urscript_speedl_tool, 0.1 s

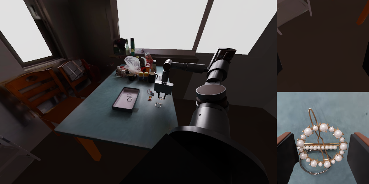R 211 507 631, 1 100 -1, 91 -1 -42, 43. L -737 807 69, -50 65 56, 75 0 67, 72. Base. Head -41 36. Camera 567, 0 58 81, 100 0 0

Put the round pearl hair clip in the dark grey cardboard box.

speedl(in_tool([-0.040, -0.120, -0.161, 0.00, 0.00, 0.00]), a=5) # right
rq_move(255) # right
speedl(in_tool([0.000, 0.000, 0.000, 0.00, 0.00, 0.00]), a=5) # left
rq_move(0) # left
set_base([0.000, 0.000, 0.00])
set_head([0.00, 0.00])
